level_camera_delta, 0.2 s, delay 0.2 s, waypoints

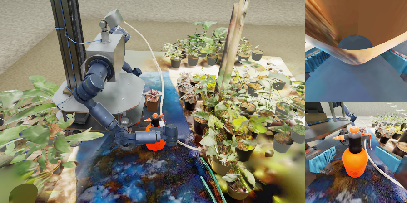R 42 1138 1385, -20 34 92, 98 0 21, 81. L -21 1382 1968, 54 59 -60, -74 -1 -67, 92. Camera 1410, 0 56 83, 100 0 0

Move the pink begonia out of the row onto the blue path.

R498500504501500500499 L496501505500499500500
